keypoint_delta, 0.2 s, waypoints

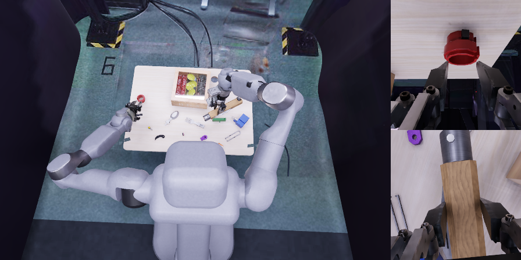R 130 1261 518, -9 98 -16, -44 11 89, 40. L -352 1312 603, 8 71 70, -99 0 11, 33. Camera 1374, 0 95 30, 100 0 0

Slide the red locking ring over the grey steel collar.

R500500501484506539518497469 L498502504496500500504500500
